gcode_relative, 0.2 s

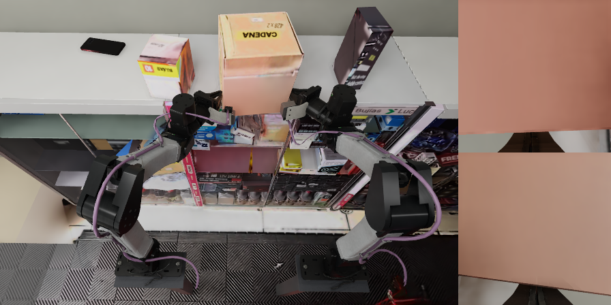R 486 -150 69, 78 61 -12, 10 6 99, 0. L 472 79 64, 86 -51 -8, -8 2 -100, 0. Camera -116 37 643, 54 1 -84, 2 -100 0

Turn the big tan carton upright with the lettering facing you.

T1 G91 G1 X-1.4 Y-5.0 Z1.3 A0.0 B-0.2 C-1.3 S0.3
T2 G91 G1 X0.8 Y-6.0 Z1.8 A-0.1 B-0.2 C-1.2 S0.0
